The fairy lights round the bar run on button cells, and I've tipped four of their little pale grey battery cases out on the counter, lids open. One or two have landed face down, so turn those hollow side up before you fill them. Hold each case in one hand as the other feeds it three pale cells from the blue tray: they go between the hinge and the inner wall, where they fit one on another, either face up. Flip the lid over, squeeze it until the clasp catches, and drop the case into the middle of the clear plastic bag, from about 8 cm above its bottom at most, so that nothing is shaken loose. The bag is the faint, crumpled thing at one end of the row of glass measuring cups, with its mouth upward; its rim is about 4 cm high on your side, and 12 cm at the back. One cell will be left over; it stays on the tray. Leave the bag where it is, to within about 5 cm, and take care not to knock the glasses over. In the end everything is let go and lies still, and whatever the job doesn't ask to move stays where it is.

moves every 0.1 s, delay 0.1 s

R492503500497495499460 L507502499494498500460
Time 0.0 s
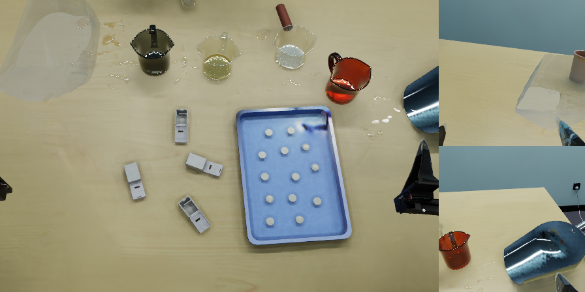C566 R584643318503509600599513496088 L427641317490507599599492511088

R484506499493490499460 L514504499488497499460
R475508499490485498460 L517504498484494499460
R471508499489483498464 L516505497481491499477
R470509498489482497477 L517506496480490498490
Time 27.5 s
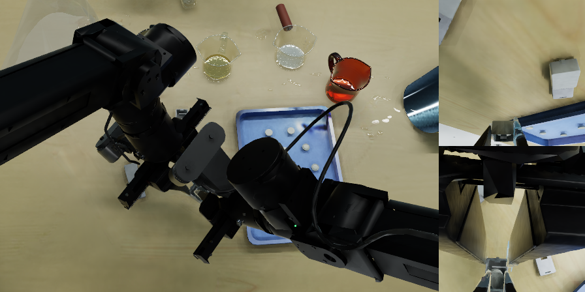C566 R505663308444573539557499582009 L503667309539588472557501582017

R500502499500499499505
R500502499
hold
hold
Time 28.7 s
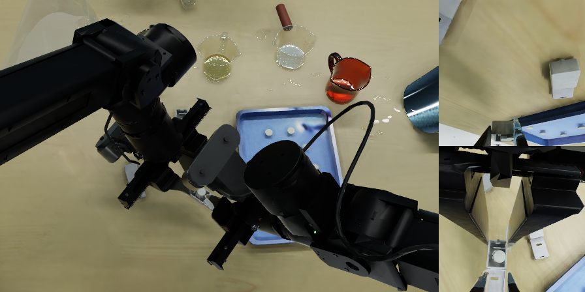C566 R509659306444573540557499582013 L503667309539588472557501582017

R501501498
R501501498
R501501499
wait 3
R509504492502500503487
R518508485504500506487
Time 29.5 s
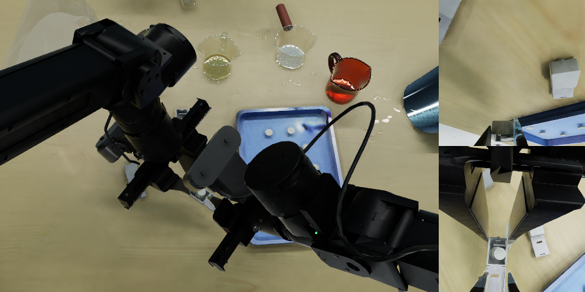C566 R510660305444573539557499582009 L503667309539588472557501582017

R516519487507500510500
R508526493509500512500
R501516498507500510500
R491503507505500507500
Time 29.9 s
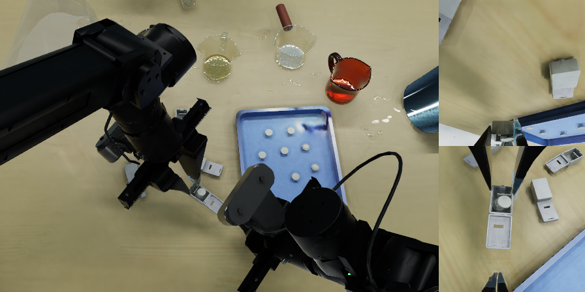C566 R517670299439566543557499582000 L503667309539588472557501582017

R483499512504500506500
R488500509502500503500 L500506500
R492495506502500503500 L500511500
R493494505 L500516500
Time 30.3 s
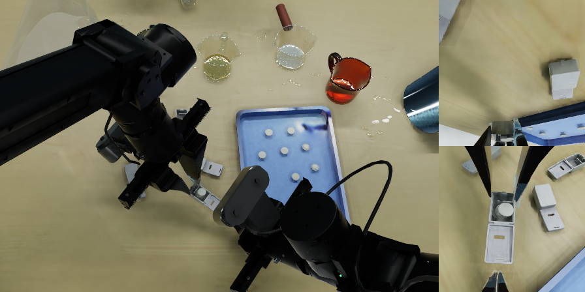C566 R514671302435561545557499582000 L503668309540588473557500582017

R494497504 L500519500
R491496506 L500519500
R489495508 L500516500
R487495510 L500512500
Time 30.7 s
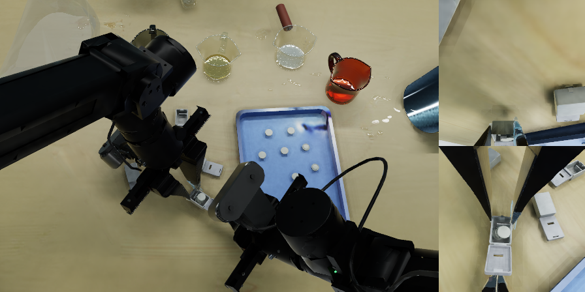C566 R512671303435561545557499582000 L503673309539588473557500582017

R485496511 L499509499
R484496511 L499505499
R485496511 L499504499
R489496508 L499503499
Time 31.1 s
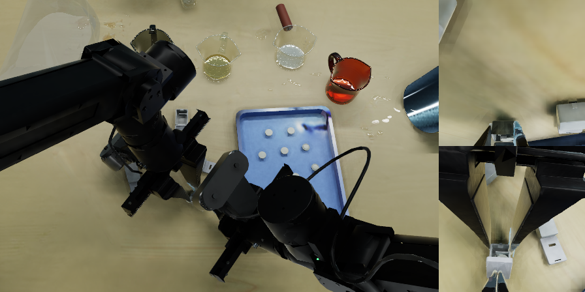C566 R507670307435561545557499582000 L503675309540588473557500582017

R491497507 L499503499
R492498506 L499503499
R493498505 L499503499
R495499504 L500503499
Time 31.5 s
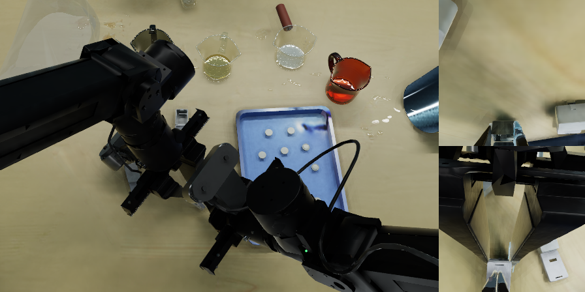C566 R505670308435561545557499582000 L503675310540588473556500583017

R497501503 L500502498499501500514
R497502502 L500502498499500500507
R497504502 L500501499
R498504502
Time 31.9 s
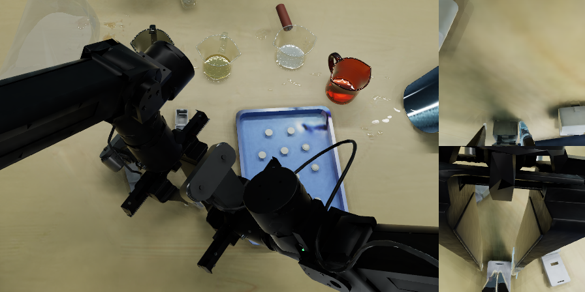C566 R504671308435561545557499582000 L503675309541587472556500583024

R499505501
R500506499
R501506499
R502505499
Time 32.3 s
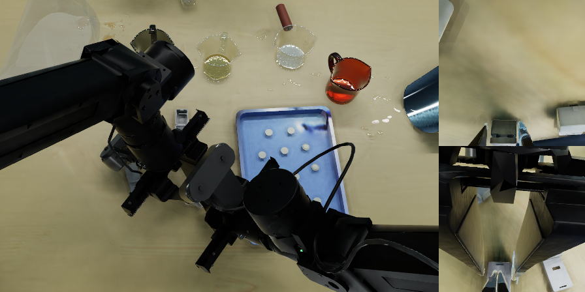C566 R503672309434559546557499582000 L503675309541587472556500583024

R502505499
R502505498
R502505498
R501505499
R501504499
R501504499
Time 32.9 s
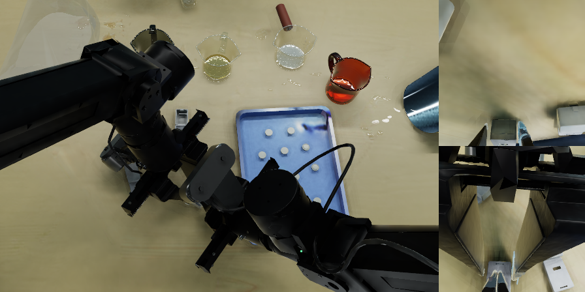C566 R503672309434559546557499582000 L503675309541587472556500583024

R502504498
R502504498
R502504498
R502503499
R502503499
R502503499
R501503498
R501503499
R502503499 L500501500500500501485
R502503499 L500501500501500501485
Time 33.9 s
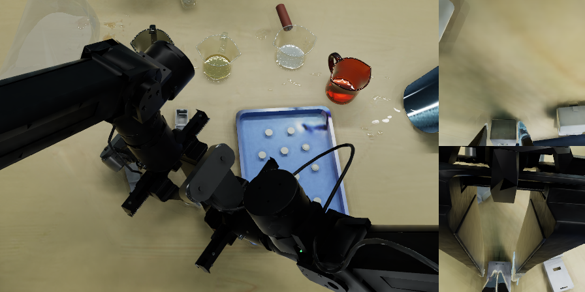C566 R503672309434559546557499582000 L503675309540587472556500583021

R501503498 L499501499500500500492
R501502499 L499501499500500500492
R501502499 L499501499500500500492
R501502499
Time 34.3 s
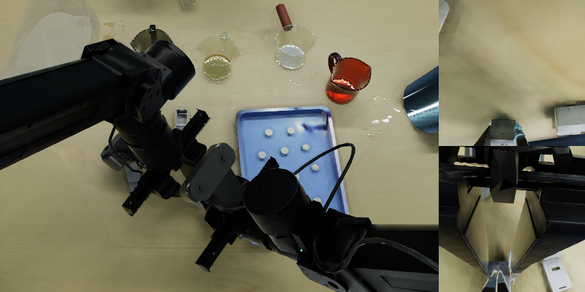C566 R503672309434559546557499582000 L503675310541587473556500583018

R502496499
R502491499
R509482494 L495488502502499502490
R513474491 L491474505505497503490
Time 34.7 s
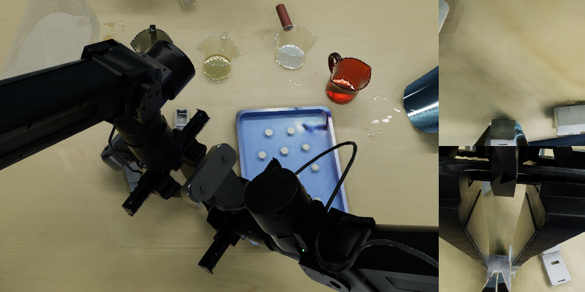C566 R506672307436563544557499582000 L503675309540588473556500583018

R512470492503501503500 L483466510508495503490
R506466496505501506500 L483462514509494499490
R505468497505501507500 L480465516508494499490
R500474502505500507500 L490476509505497499490
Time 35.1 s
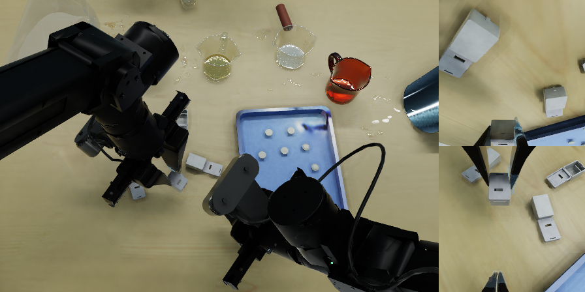C566 R514667302439567543557499582000 L493665314534593486550495587018

R500480505504500506520 L487484511505498498490
R502483506504500505520 L480488515506498498490
R505483506503500504515 L472487521508497499490
R500482507504500505500 L483488514506499498490
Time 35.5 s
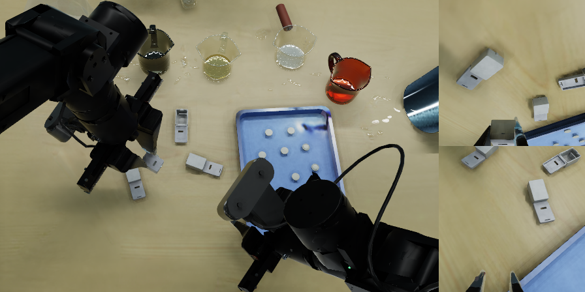C566 R518668300441569542557499582019 L486663319531595493546492588018

R504486507503500504500 L484489513506499498490
R511489507502500503500 L480489516507499498490
R516491506501500501500 L473488521509498499490
R506488506503499503500 L484490515507499498490
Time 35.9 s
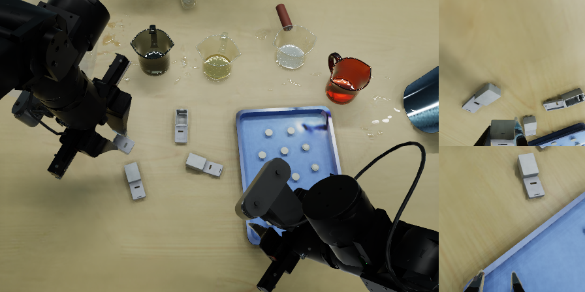C566 R527670300446575538558500582020 L474661325528596502542486590018

R500488507504498504500 L484490515507500498490
R499488509505499504500 L480489518508500498490
R500489509505499504500 L473487523510498499490
R497487510505499505500 L484489517508500498490
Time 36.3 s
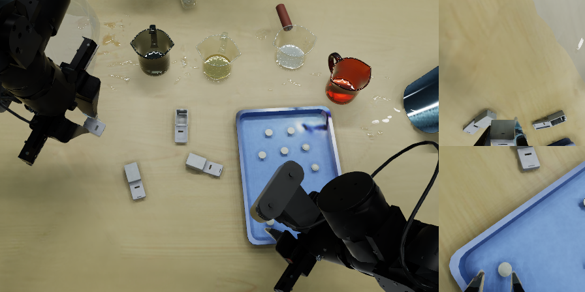C566 R531673299449578536557500582020 L464660331524597510539481590018

R492484510506499506500 L486490518508500498490
R490483511507499506500 L482489522509500499490
R489483511507500506500 L476487528511499500490
R489483511507500506500 L485488522509500499490
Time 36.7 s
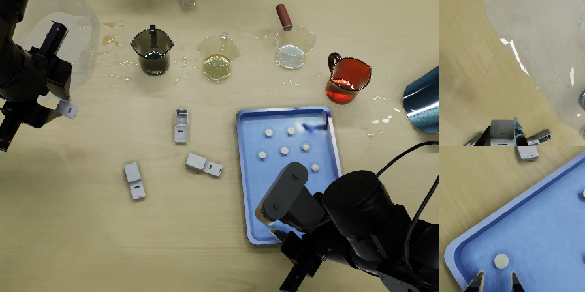C566 R532673299448578535557501582020 L455658337520596518537475589018

R490483512507500506500 L492490526509500499490
R491484511506500506500 L494491534510500500490
R493488508505500504500 L490490542512499501490
R495493504502500503500 L494491530509500500490
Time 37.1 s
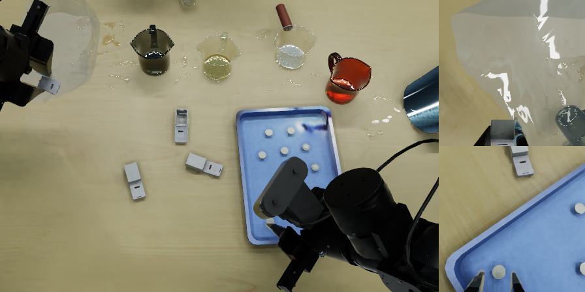C566 R530670301445575538557500582020 L450658345517595525536470588018

R498497502 L501492530509500500490
R499498501 L506492537510500500490
L506491545512499500490
L505491532509500499490
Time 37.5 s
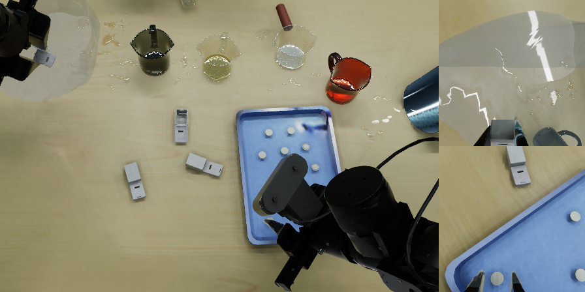C566 R529669301444573539557499582020 L448658356512594533536465587018

L506493532508500499490
L507497537509500500490
L507498537509500500490
L506502531507501499490
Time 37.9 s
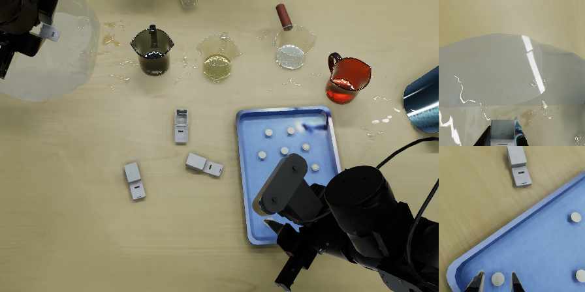C566 R529669301444573539556500583020 L448661369507591540536460584018

L506506528505501498490
L505503519504501497490
L505496511504501497490
L505489507504502497514
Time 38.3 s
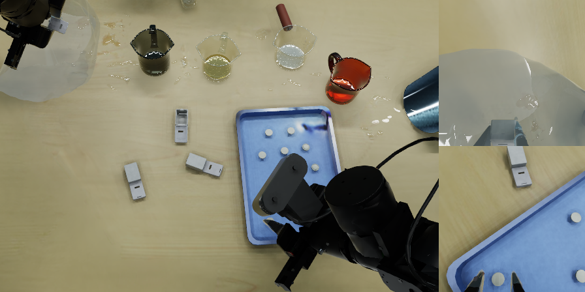C566 R529669301444573539556500583020 L448665374506591541535459584018

L505489506504502497511
L505489506504502497508
L505489506504502497500
L505490505503502497500
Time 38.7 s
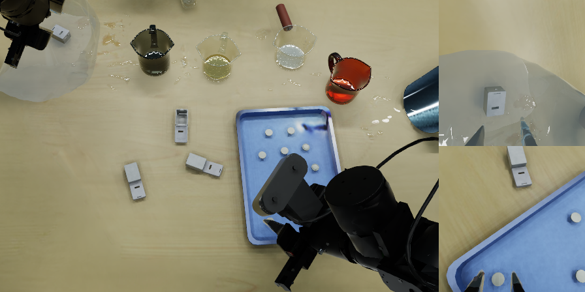C566 R529669301444573539556500583020 L448665375507590542535458584028

L503492503502501498500
L502485491499507500500
L501477479496512501500
L500480481496510501500
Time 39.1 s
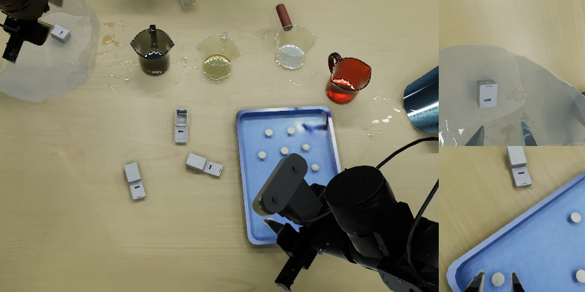C566 R529669301444573539556500583020 L449660374510590542539457582028

L500488475495512501500
L500494466493514502500
L500495469494513502500
L501497468494513503500
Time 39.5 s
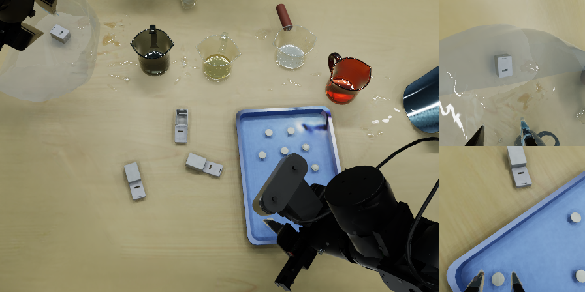C566 R529669301444573539556500583020 L449653364515592536553462576028

L501500463493515503500
L501501467494513503500
L514494478494514503500
L526489486493517504500
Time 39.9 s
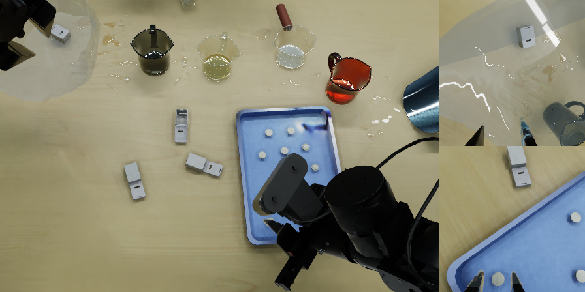C566 R529669301444573539556500583020 L450651354517595528565468569028

L536493487493518504500
L537502486492517505500
L528507487493513505500
L527506489494512505500
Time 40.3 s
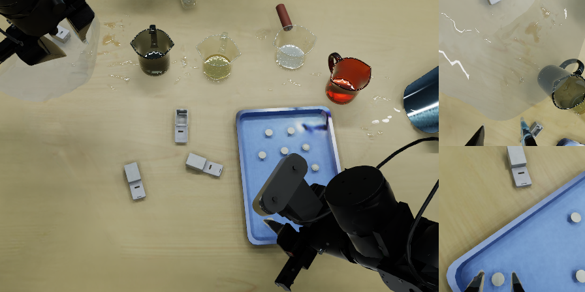C566 R529669301444573539556500583020 L465648351519597518580474554028

L530504490494513506500
L528505490495512506500
L529506488495513506500
L529506489495514507500
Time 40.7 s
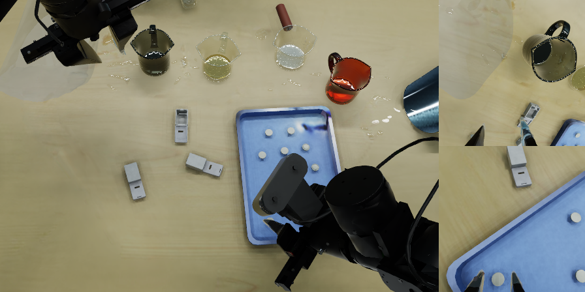C566 R529669301444573539556500583020 L476648349516598511589481542028

L525506491496512506500
L525512489495513507500
L525517490495515508500
L518517492496512507500
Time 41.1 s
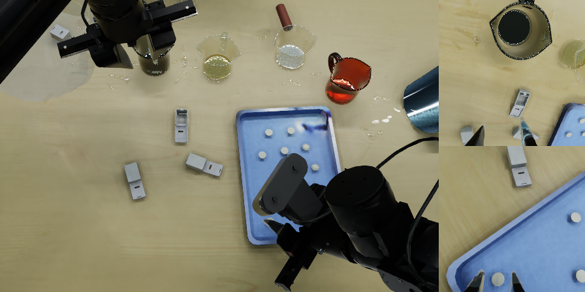C566 R529669301444573539556500583020 L487651347511599506596488526028

L515521492496511506500
L511522495497510506500
L511524495498511506500
L509519495498509505500
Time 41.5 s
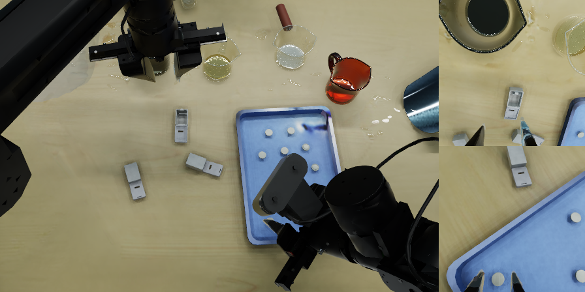C566 R529669301444573539556500583020 L493658345506600501599493512028

L506515497499507504500
L503515498499505504500
L503514498499505504500
L503514497498504504500
